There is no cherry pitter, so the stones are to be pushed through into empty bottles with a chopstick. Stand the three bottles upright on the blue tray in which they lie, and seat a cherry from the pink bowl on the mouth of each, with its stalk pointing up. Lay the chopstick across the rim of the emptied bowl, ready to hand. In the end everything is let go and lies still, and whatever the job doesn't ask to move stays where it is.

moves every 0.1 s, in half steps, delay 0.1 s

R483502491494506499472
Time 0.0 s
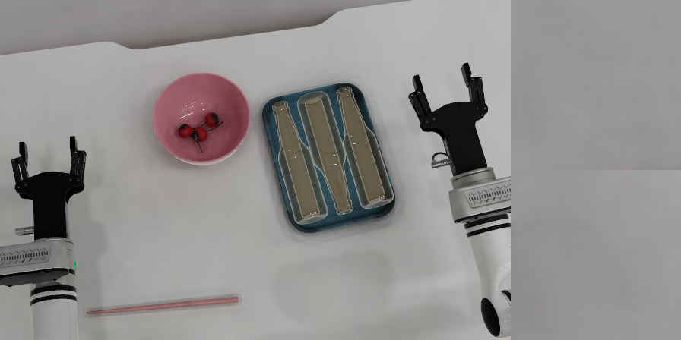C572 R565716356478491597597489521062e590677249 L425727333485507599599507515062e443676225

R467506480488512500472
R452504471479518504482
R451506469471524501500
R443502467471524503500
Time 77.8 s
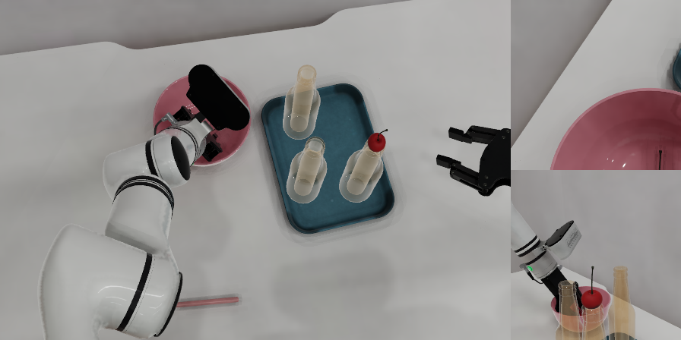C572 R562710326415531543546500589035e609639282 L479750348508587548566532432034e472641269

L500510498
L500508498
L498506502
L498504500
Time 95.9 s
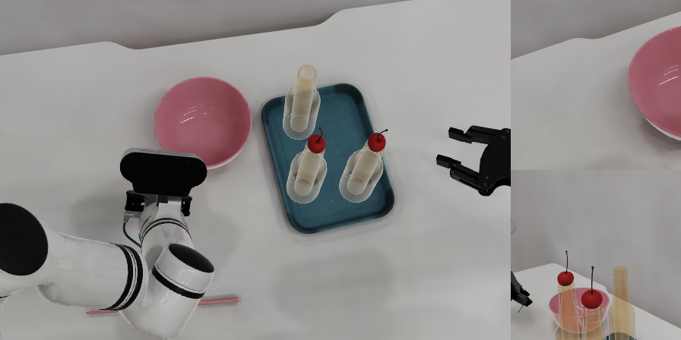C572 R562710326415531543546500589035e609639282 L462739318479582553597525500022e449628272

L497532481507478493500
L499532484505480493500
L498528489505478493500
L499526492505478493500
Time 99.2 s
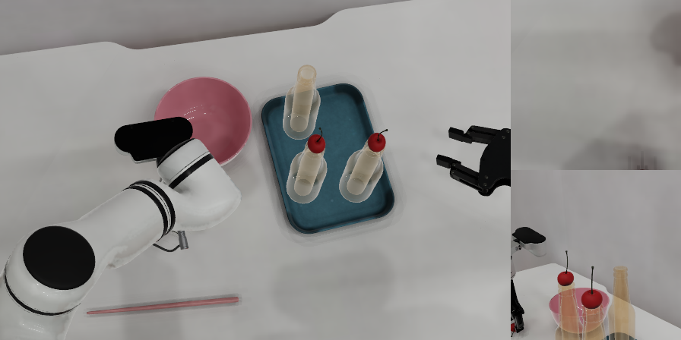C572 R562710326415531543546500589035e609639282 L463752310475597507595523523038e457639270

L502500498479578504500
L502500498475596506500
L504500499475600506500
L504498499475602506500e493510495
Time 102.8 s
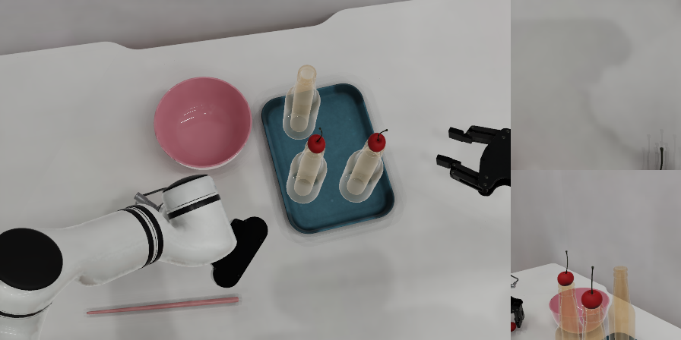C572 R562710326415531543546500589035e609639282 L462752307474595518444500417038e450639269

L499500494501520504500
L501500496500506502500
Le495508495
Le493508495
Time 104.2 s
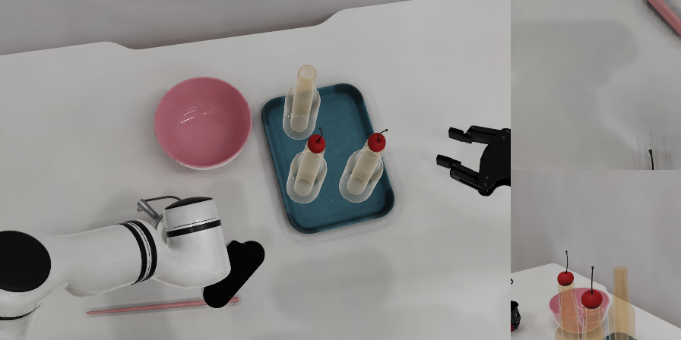C572 R562710326415531543546500589035e609639282 L462752305474594522434499425038e448639268

L486510510492492488500
L491506506495494493500
L495506507498494498500
L495510505
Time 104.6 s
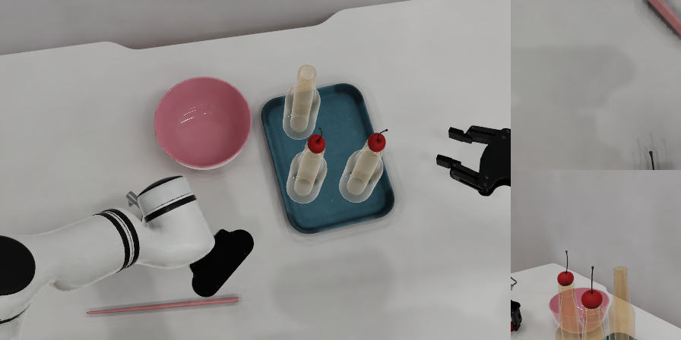C572 R562710326415531544546500589035e609639282 L461754306479597516435499424038e445640267

L497510504
L500510500
L498510502
L498506502
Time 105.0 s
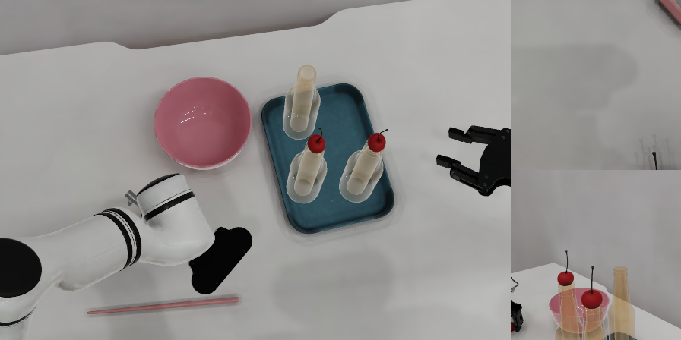C572 R562710326415531544546500589035e609639282 L460756306479597516436499423038e446641267

hold
hold
hold
L500502500502500500495
L500500500502500500495
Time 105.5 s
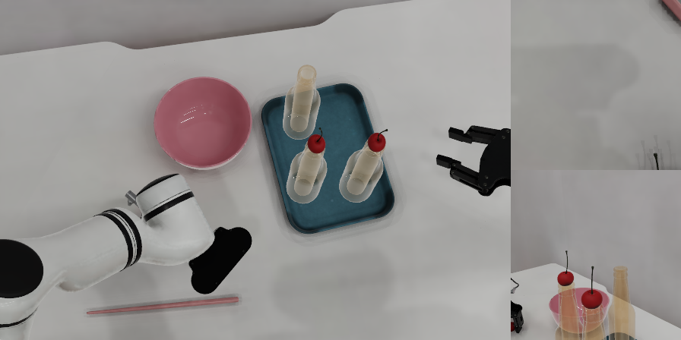C572 R562710326415531544546500589035e609639282 L460756307479596516437499423037e446641267

L500500500500502500494
L500500502500500500494
L498500502500498500494
L500500500500500498494
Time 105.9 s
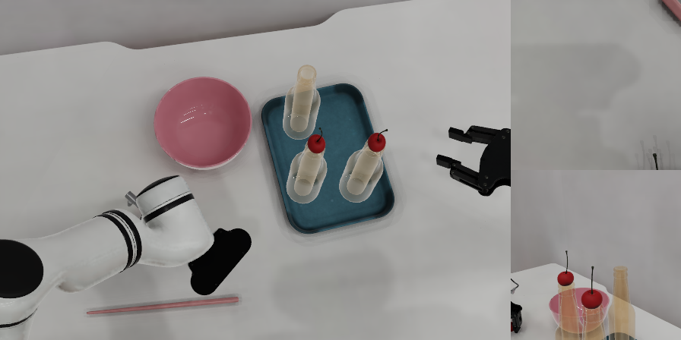C572 R562710326415531544546500589035e609639282 L460757306479596516436499423030e446642267

L502500500500500498494
L500498502500500500494
L500498502500500500494
L500500500500500500495
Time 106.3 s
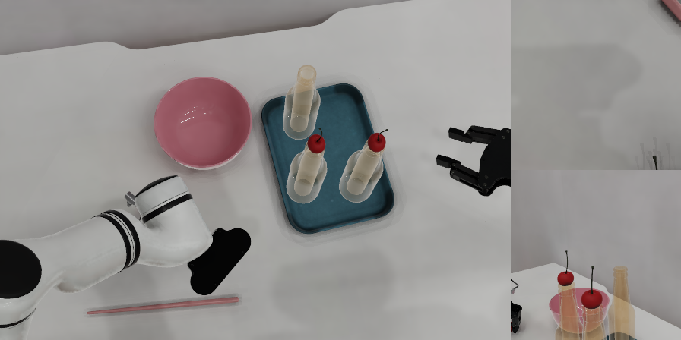C572 R562710326415531544546500589035e609639282 L460756307480597516436500423024e446641267

L500500500500500500495
L503478496500500500507
L505454493500498498500
L519424506504492489500
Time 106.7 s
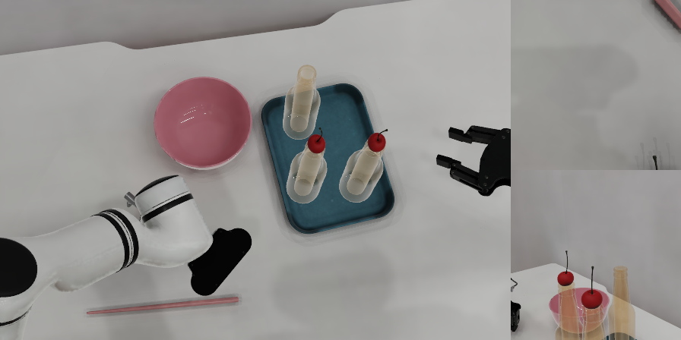C572 R562710326415531544546500589035e609639282 L461752306480597516437500423024e443638267

L529408518506486479500
L539402531507482473500
L540402536507480471500
L544404538508478469500
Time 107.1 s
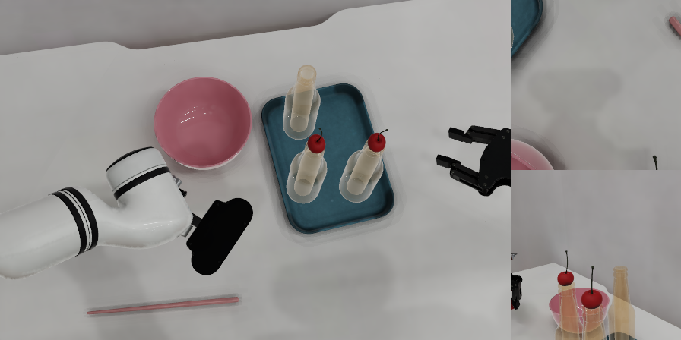C572 R562710326415531544546500589035e609639282 L467736309493598518446512417024e436628267

L542404538506478469500e460470483
L544404538506478469500e466478484
L542406538504478468500
L544408538502478468500
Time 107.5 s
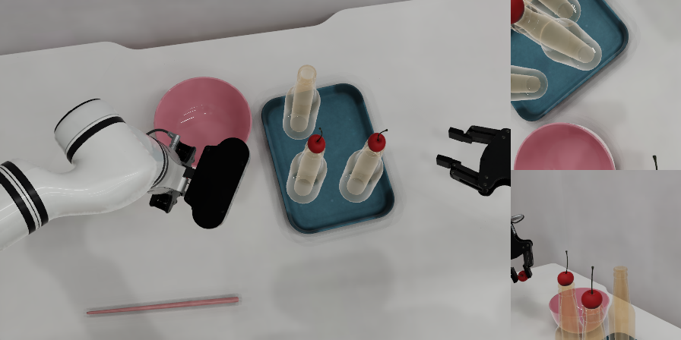C572 R562710326415531544546500589035e609639282 L477717317512597522464525410024e429621264

L543410542504478468500
L554422550504478468500
L563432556502478468500
L565456556501480470500
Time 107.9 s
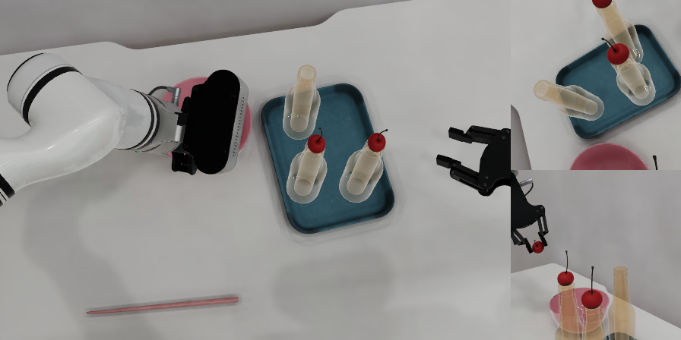C572 R562710326415531544546500589035e609639282 L487700326530591527485533407024e427619264

L562476550501484472500e523536510
L547492535500488478500e517536507
L543498534500484476500
L547500541501480472500
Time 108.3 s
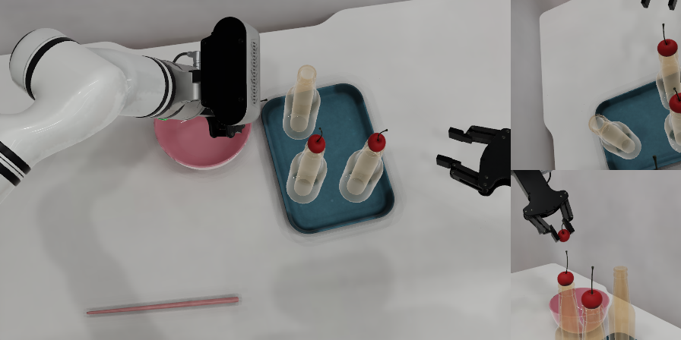C572 R562710326415531544546500589035e609639282 L498695335543584532502535406024e431624265

L550500539500480467500
L545504534500480465500
L537506531500478465500
L534508526500478465500
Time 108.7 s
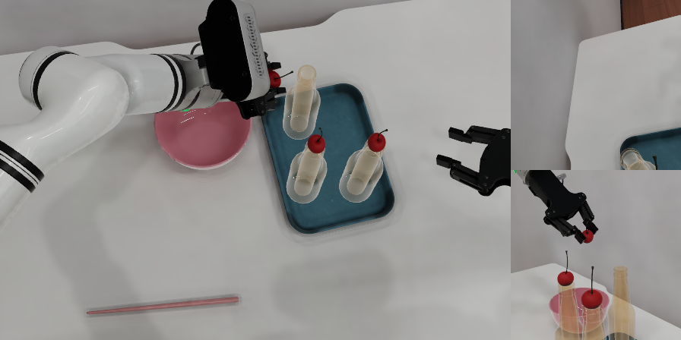C572 R562710326415531544546500589035e609639282 L508695344557571541526532409024e432633264

L529508521500480465500
L523510518500480465500
L519510518498480465500e512572468
L518512515498480465500e518574467
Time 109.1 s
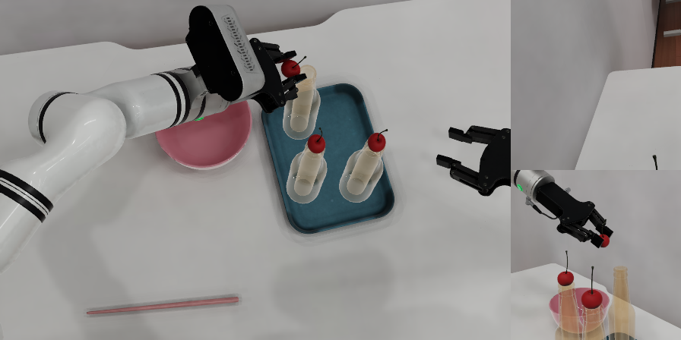C572 R562710326415531544546500589035e609639282 L513696348566558549542526413024e433643260

L516514513498480465500
L514516513498482465500
L512516510496484465500
L507516507495486469500
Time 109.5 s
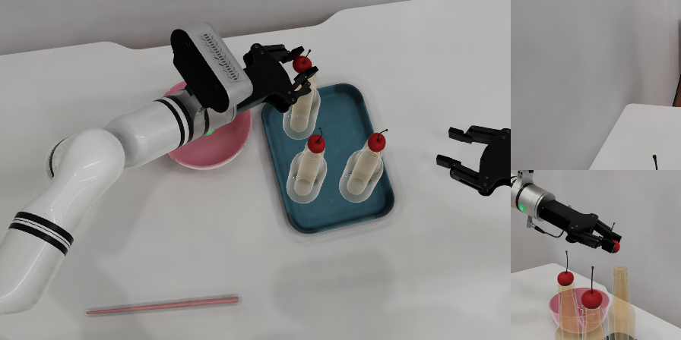C572 R562710326415531544546500589035e609639282 L516698351571541557557514419024e438656254

L505514505496488475500
L508514503495492483500
L508514503496496487500
L508514503498496489500
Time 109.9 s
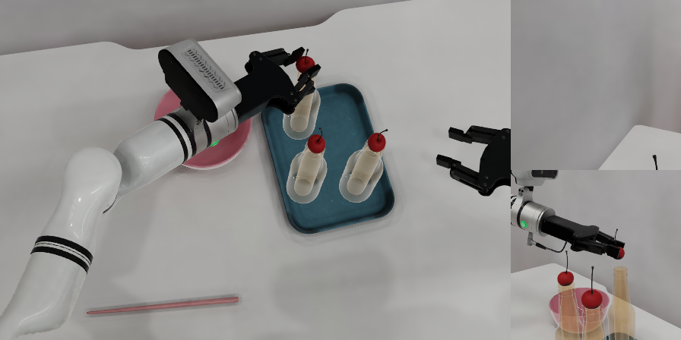C572 R562710326415531544546500589035e609639282 L517701352572531562564504423024e444663250

L508510501497496491500
L506504499
hold
hold
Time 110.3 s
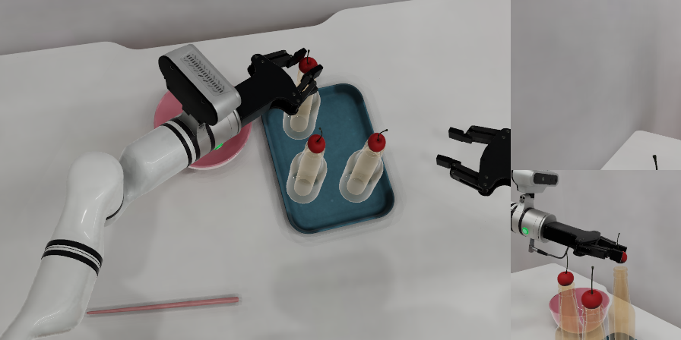C572 R562710326415531544546500589035e609639282 L518702353572529563565501424024e447664250

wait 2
L502506498497500504500
L502512498495500507500
L500514500496500509500
L498514502497500508500
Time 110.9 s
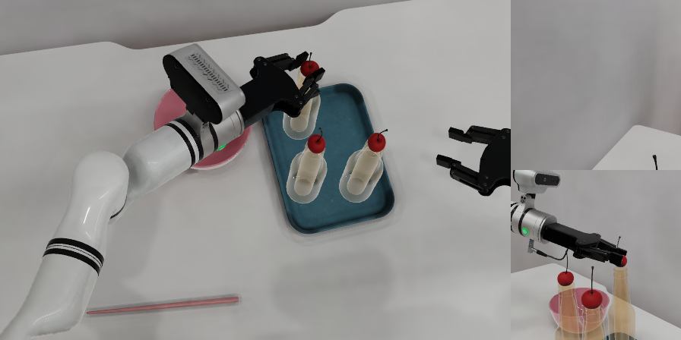C572 R562710326415531544546500589035e609639282 L518704352571533562566499425024e446664250

L498508502
L496502501
L496502501
hold
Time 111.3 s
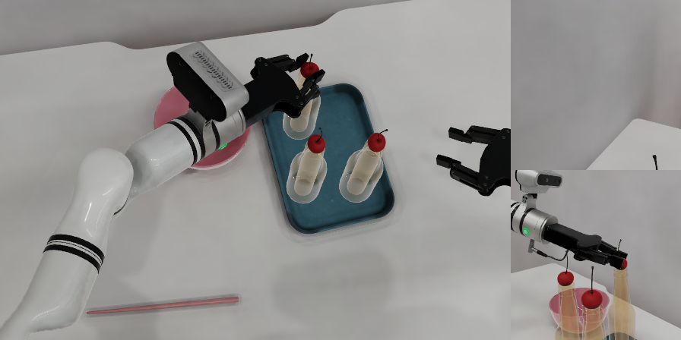C572 R562710326415531544546500589035e609639282 L518705352571534561565500424024e446663251

L498502502
L498502502
hold
L498502502502500502514
L498500500502500502510
L480494484500500500506
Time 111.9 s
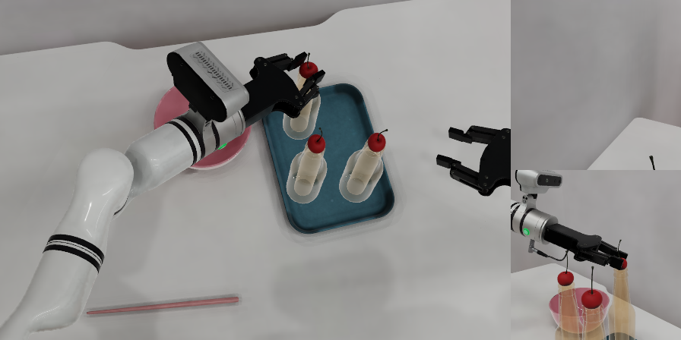C572 R562710326415531544546500589035e609639282 L518705352571535562565501424031e445663250

L465488469
L451494459
L450498450499502504500
L447502446
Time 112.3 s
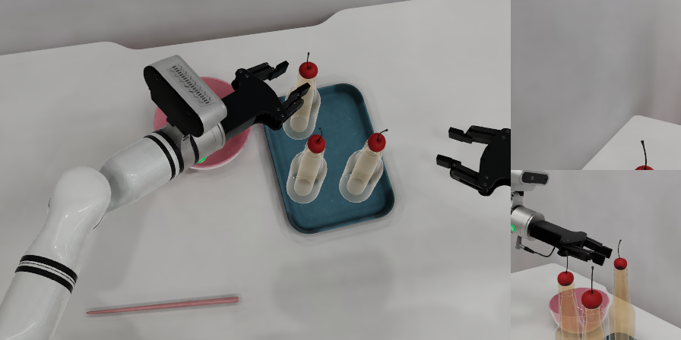C572 R562710326415531544546500589035e609639282 L511704346571535561566500424034e438664245

L468502464
L472512462499504508500
L466518451496508511500
L455526445496508513500
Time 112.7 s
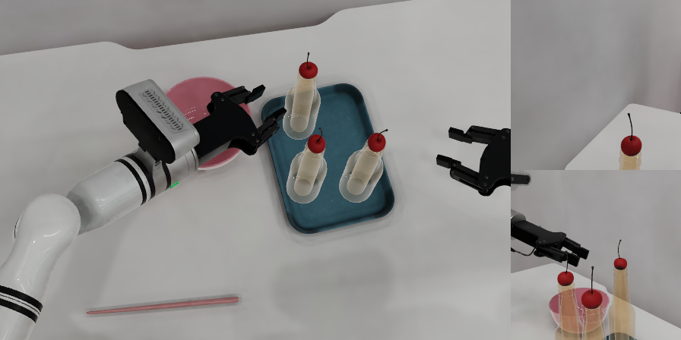C572 R562710326415531544546500589035e609639282 L502706336570540559563503423034e429664237

L470518464496506509500
L474520463496506509500
L468524452496508511500e483500469
L460534442496508513500e480502462
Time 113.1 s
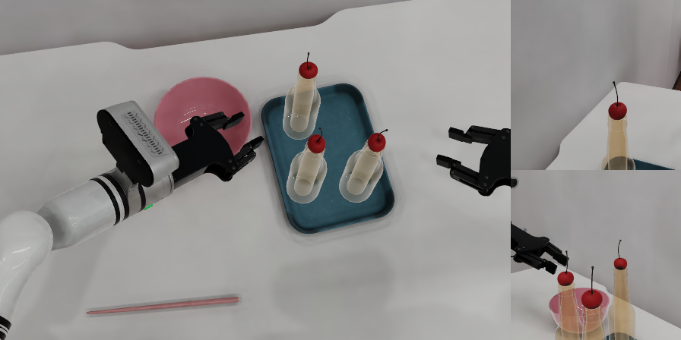C572 R562710326415531544546500589035e609639282 L496710329570546555560505420034e424662233

L474518465497504508500
L474520465497506508500
L472528452496508511500
L462536442494508513500
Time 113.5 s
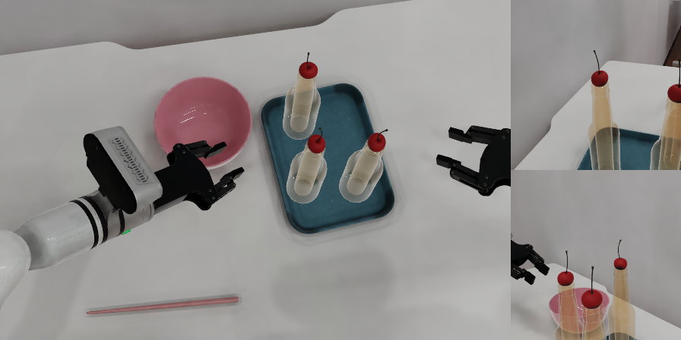C572 R562710326415531544546500589035e609639282 L490715321569552551556507417034e421662228

L477522461497506508500
L478524462497506508500
L476528451496508509500
L468538439494510513500
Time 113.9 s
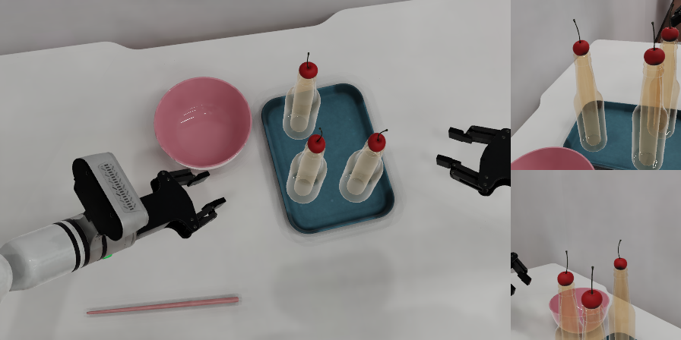C572 R562710326415531544546500589035e609639282 L483721311567559545550509414034e417660222

L478524462494506509500
L482524462494508509500e499502482
L478532451496510511500e498502477
L478532451496510511500
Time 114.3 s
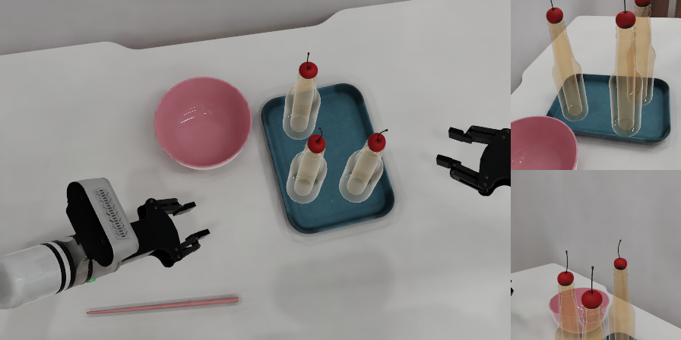C572 R562710326415531544546500589035e609639282 L478727302564566539545510411034e415659219

L478532451494512513500
L475534447491514517500
L475534447491516519500
L478530453491516519500
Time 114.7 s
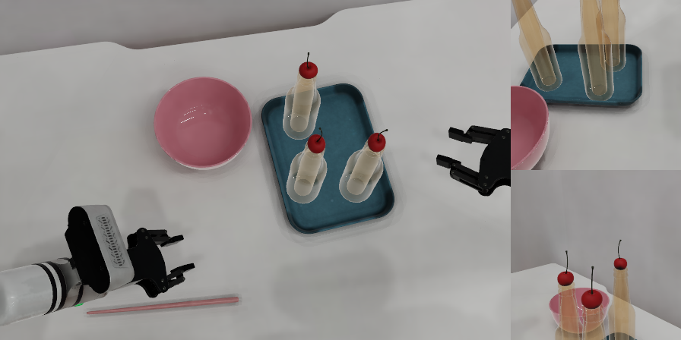C572 R562710326415531544546500589035e609639282 L474733293560573531537509407034e413657217

L483528460491518517500
L486524465491518517500e499496518
L487524471491518517500
L492520476491518517500
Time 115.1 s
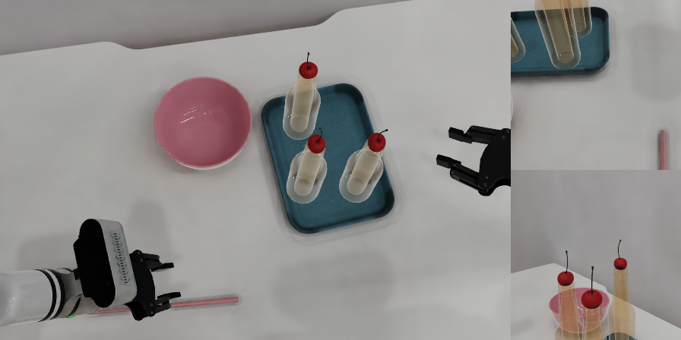C572 R562710326415531544546500589035e609639282 L470739285554582519524506403034e412655220

L495518481489518514500
L493518482489518516500
L494520487494514513500
L499520486497510508500
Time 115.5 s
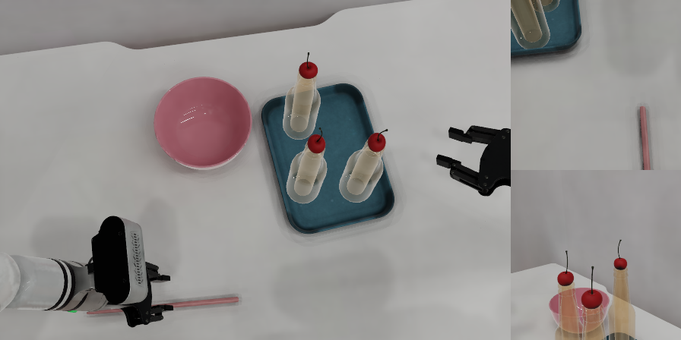C572 R562710326415531544546500589035e609639282 L468743282546589508513502401034e413653227

L500514490497504504500
L501512494
L503514494
L501516494
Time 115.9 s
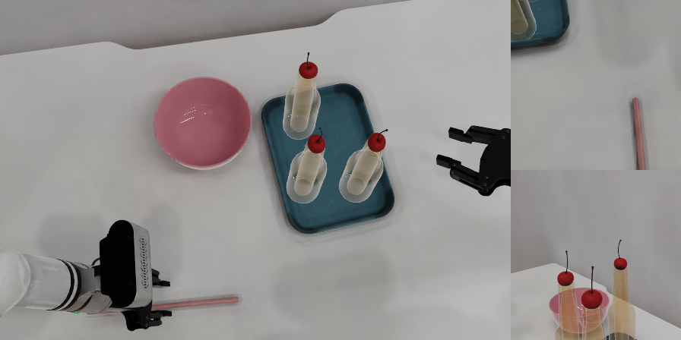C572 R562710326415531544546500589035e609639282 L467746280543590505510501400034e414654229

L503516496
L504516499
L504516499
L504512499
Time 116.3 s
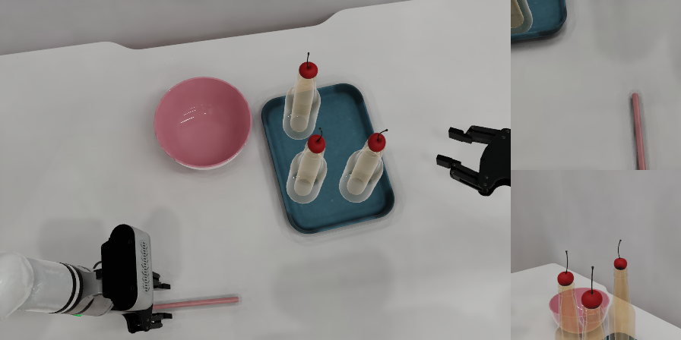C572 R562710326415531544546500589035e609639282 L467749280543590505509501400034e415655229

L504506499
L504502499
hold
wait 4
L500506500500500498483
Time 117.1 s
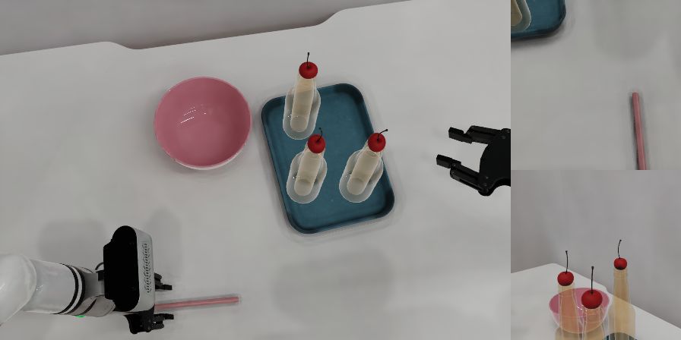C572 R562710326415531544546500589035e609639282 L467750279543590505510501400034e415656229

L502512500500500498483
L502514500498498500490
L502508502
L502510502
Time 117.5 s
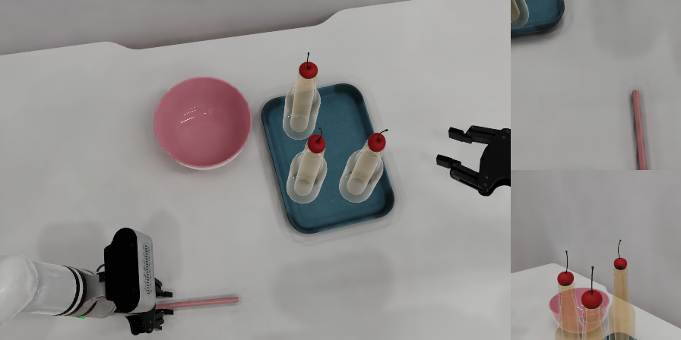C572 R562710326415531544546500589035e609639282 L467752279544590505510500400018e416657229

L500512502
L502512500
L500512500
L500514500
